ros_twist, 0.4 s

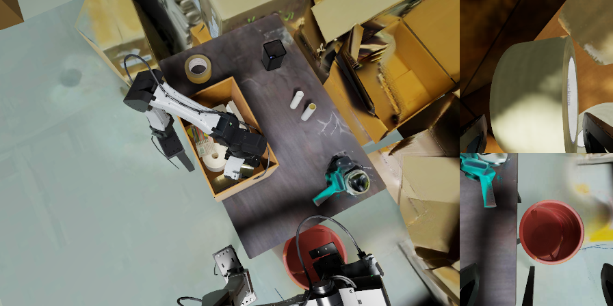R 272 -357 301, 47 -2 -88, -2 -100 1, 98. L 229 28 106, 18 -34 -92, -63 69 -37, 78. Camera 75 -122 1047, 11 22 -97, 89 -46 0

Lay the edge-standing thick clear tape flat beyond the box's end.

right_twist: {linear: {x: 0.000, y: 0.000, z: 0.000}, angular: {x: 0.00, y: 0.00, z: 0.00}}
right_gripper: {position: 0.098}
left_twist: {linear: {x: 0.000, y: -0.001, z: 0.000}, angular: {x: 0.00, y: 0.00, z: 0.00}}
left_gripper: {position: 0.038}
